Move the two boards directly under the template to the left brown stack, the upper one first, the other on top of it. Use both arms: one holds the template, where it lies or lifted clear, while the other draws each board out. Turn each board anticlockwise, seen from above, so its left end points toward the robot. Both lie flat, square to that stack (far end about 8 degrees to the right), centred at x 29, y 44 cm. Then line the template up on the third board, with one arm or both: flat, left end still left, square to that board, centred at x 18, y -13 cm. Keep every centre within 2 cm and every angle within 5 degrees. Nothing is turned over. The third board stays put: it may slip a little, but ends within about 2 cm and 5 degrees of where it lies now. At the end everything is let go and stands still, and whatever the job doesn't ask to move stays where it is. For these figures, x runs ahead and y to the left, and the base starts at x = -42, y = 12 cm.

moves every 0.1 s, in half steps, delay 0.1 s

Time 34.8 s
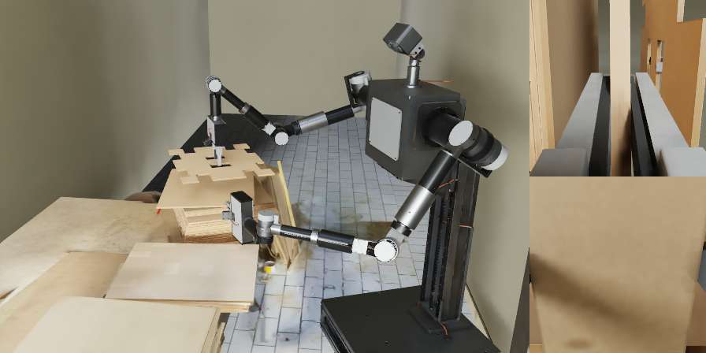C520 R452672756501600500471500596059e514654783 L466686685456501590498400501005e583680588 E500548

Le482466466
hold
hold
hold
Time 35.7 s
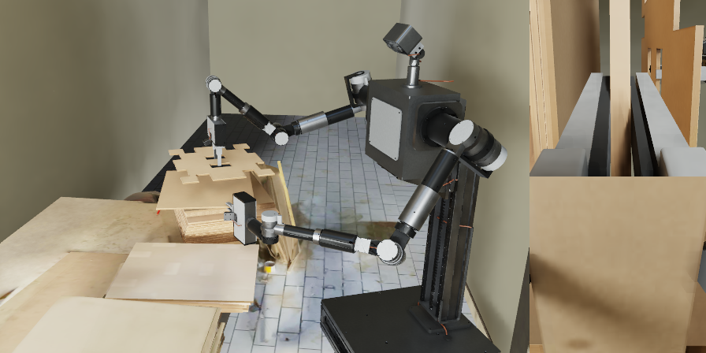C520 R452672756501600500471500596059e514654783 L468685680446501584500400501005e587677576 E500548

L541506445500466500496
L541508447500464500496
L544506451501466498496
L541506455498466499496
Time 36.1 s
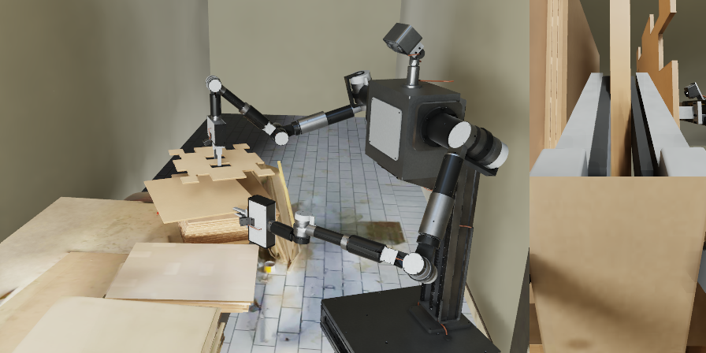C520 R452672756501600500471500596059e514654783 L475686667425501566500400501005e600678563 E500548

L538504458498464499496
L537504460500464500496
L537502462500466500496e554550516
L535502462500464500496e563568537
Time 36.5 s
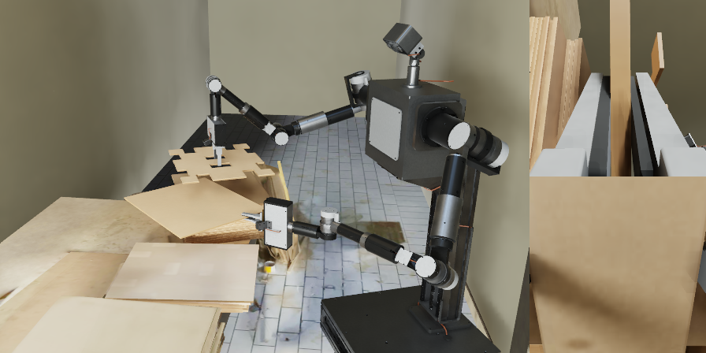C520 R452672756501600500471500596059e514654783 L483686657409501542499400501005e608680559 E500548

L531502461502462499496
L530502464502464499496
L529500466502466501496e561574576
L528500466500464500496e565576591
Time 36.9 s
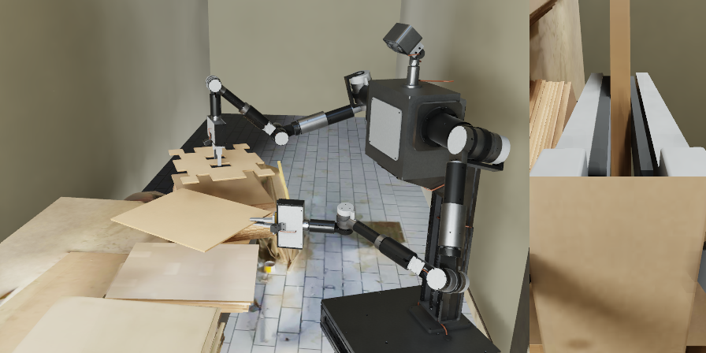C520 R452672756501600500471500596059e514654783 L489686648401501514499400501005e619692569 E500548

L525504461502462499496
L522502462502464501496
L520524464501464502496e546546599
L516550463500462500496e551544606
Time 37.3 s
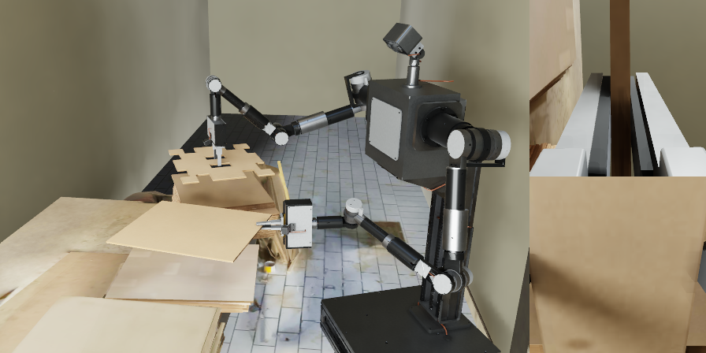C520 R452672756501600500471500596059e514654783 L493687639401500485500400501005e629704588 E500548

L513574464501466498496
L509580467502472501496
L506558479500480500496
L503534488498488499496
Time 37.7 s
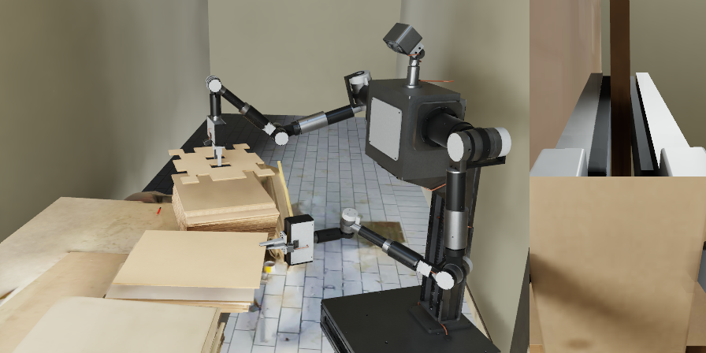C520 R452672756501600500471500596059e514654783 L496703631407501463499400500005e635709603 E500548

L499512496
Le508502510
Le508502508
hold
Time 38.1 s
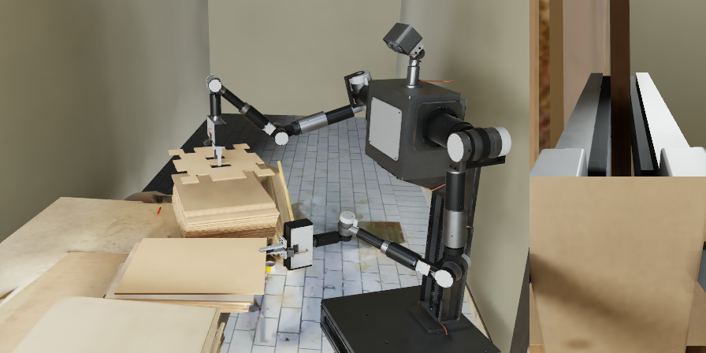C520 R452672756501600500471500596059e514654783 L496705631408501461499400500005e635710606 E500548

hold
hold
hold
hold
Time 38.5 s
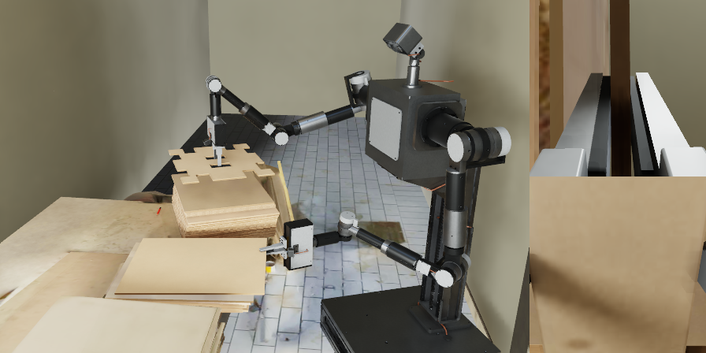C520 R452672756501600500471500596059e514654783 L496704631408501461499400500005e636710606 E500548

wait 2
R500508500 L508512500
R499516502 L515524500500502500496
R503534503 L515526500
R505546503 L511522499500502500496
R505552505500502500490 L506516502
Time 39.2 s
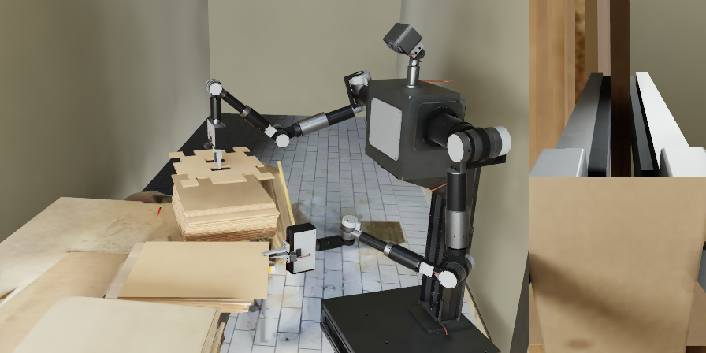C520 R452679756500600500471500596059e516658784 L498708630407500462500400500005e638710605 E500548

R503554505 L502512501e510502509
R503554503e522532495 L500506500500500500526e510502511
R503556503e522532493 L500504500501500498526
R504550499 L524504510501500498510
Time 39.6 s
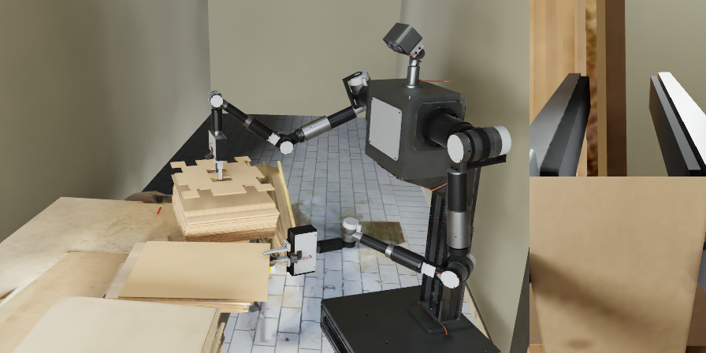C520 R452690757500600500472500596059e520665785 L498709631407499463501400501030e641710606 E500548

R502544501 L547504518
R502530501 L556508525
R502518501 L558506523
R500508500 L532506473501520498479e557488432
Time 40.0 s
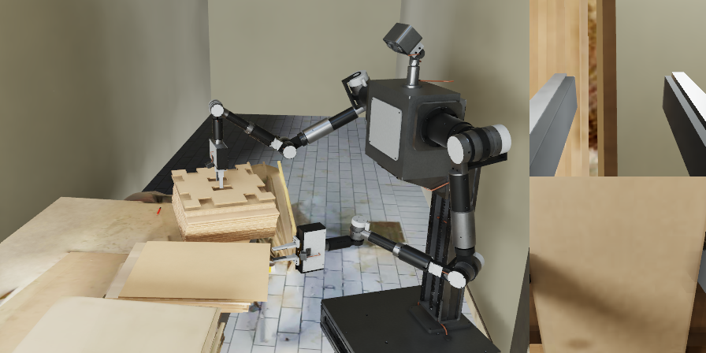C520 R453697758500600500472500596059e522669785 L509708635407499463501400500030e648709600 E500548

L506504423501538498479e552464342
L500502397498540499488
L497502402498542499492
L494502420496530499500
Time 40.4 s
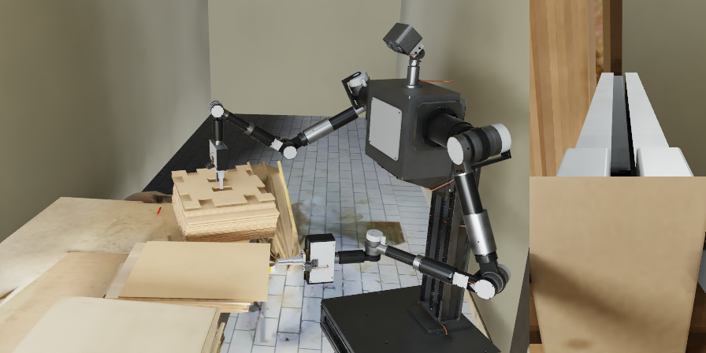C520 R453697758500600500472500596059e523669785 L509709619400500494500400499000e655700575 E500548

L493502440496522501500
Re503498488 L481502470498512499500
Re504498486 L470504488
L461502500
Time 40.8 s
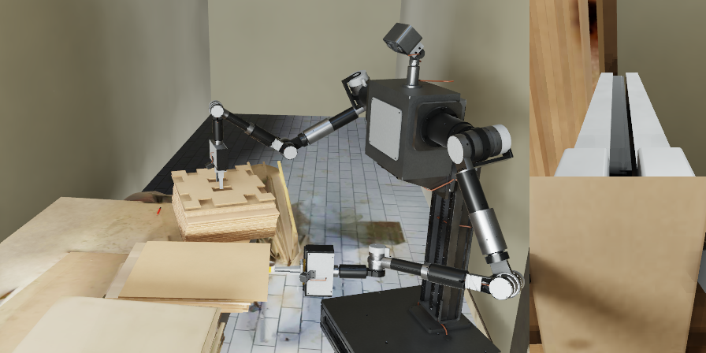C520 R453697758500600500472500596059e523669784 L505708610400500503500400500000e653692560 E500548

L455502499
L455500499
L458500501
L469500500
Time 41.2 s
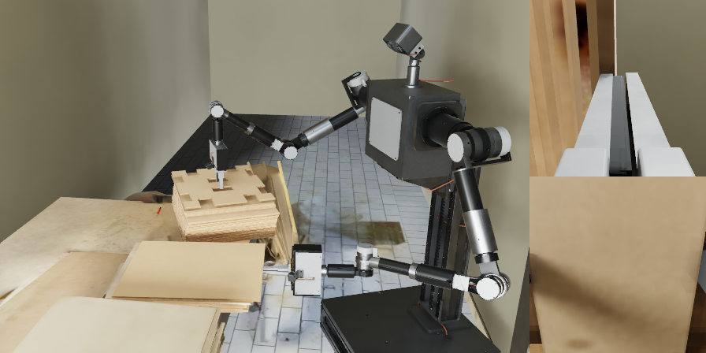C520 R453697757500600500472501596059e523669783 L496708611400500503500400500000e646693561 E500548

L480500499e476496496
L492502500e485496494
hold
hold
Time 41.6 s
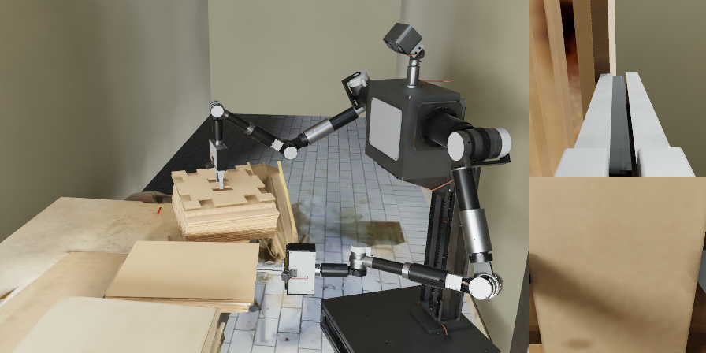C520 R453697757500600500472501596059e523669783 L493708611400500503500400501000e643693561 E500548

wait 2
R498504499 L504502499
R496508499 L511500499
R496512499 L523498498500500500520
R499512498 L533496498500500500520
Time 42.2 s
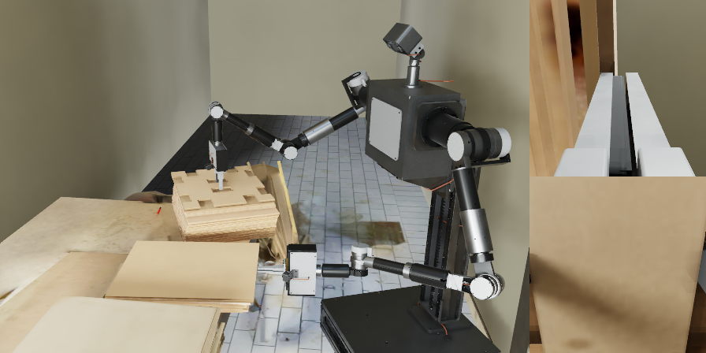C520 R452698757500600500472500596059e523669783 L496708611400500503500400501015e645692560 E500548

R501508498 L539498500500500500525
R500506500 L540498498500500500520
R500506500500502500520 L539498500500500500523
R500502500500502500520 L537498499500500500520
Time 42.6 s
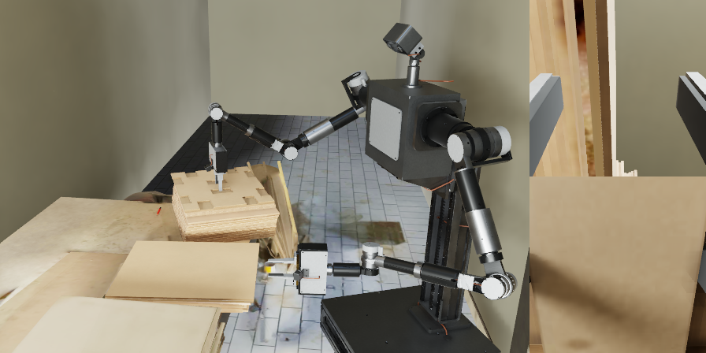C520 R452699757500600500472500596070e523669783 L504707611400500503500400501056e650690558 E500548

R500494500501500498509 L527500499501500498524e512488485
R500488500 L516502500501500498520e502488484
R500470500 L508500502
R500456500
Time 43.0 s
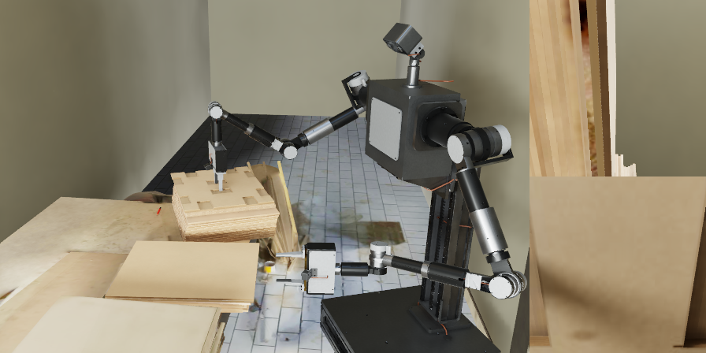C520 R452696757501600500472501596078e522667782 L508707610400500503500400501080e653689556 E500548

R498444499
R498438499e485468486
R498450499e490474485
R499464498
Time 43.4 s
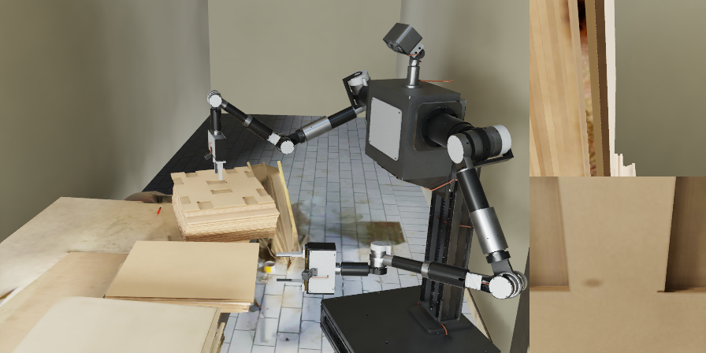C520 R452684757501600500472501596078e519662781 L508707610400500503500400501080e653688555 E500548

R498482499 Le490494491
Le490494491
hold
hold
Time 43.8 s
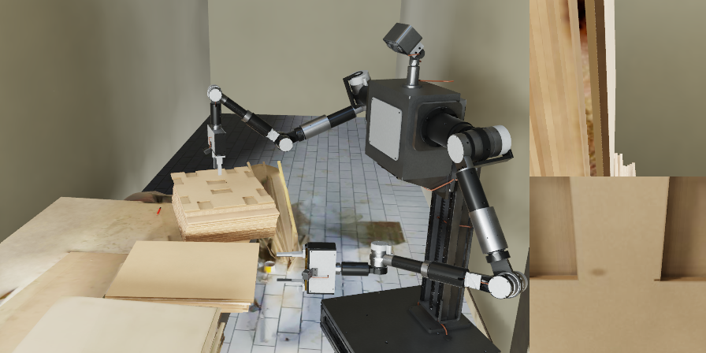C520 R451681757500600499472501596078e518660780 L508707611400500503500400501080e652688555 E500548

hold
hold
hold
hold
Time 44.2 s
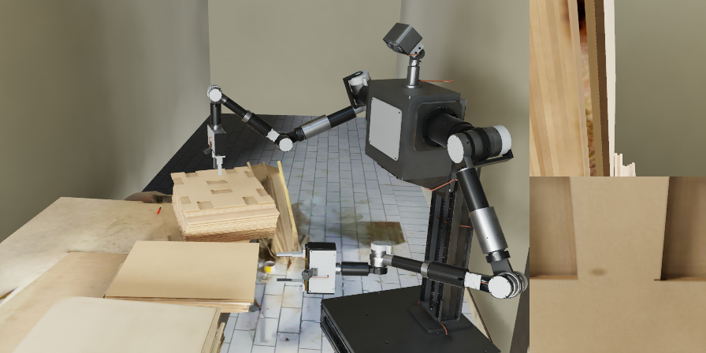C520 R451681757500600499472501596078e518660780 L508707611400500503500400501080e652688555 E500548

hold
hold
hold
hold
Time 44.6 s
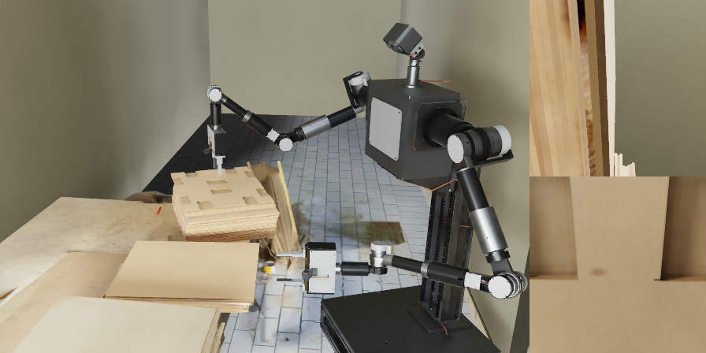C520 R451681757500600499472501596078e518660780 L508707611400500503500400501080e652688555 E500548

hold
hold
hold
hold
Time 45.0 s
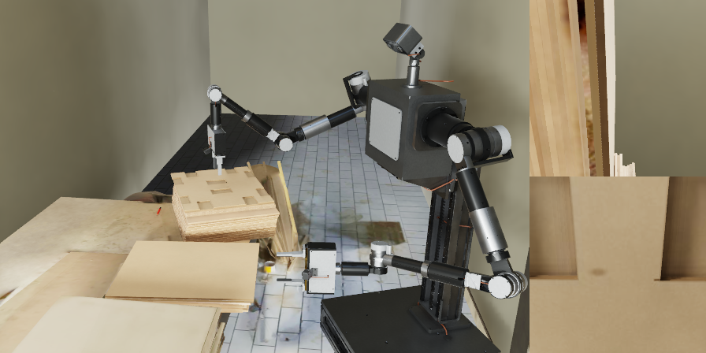C520 R451681757500600499472501596078e518660780 L508707611400500503500400501080e652688555 E500548

done
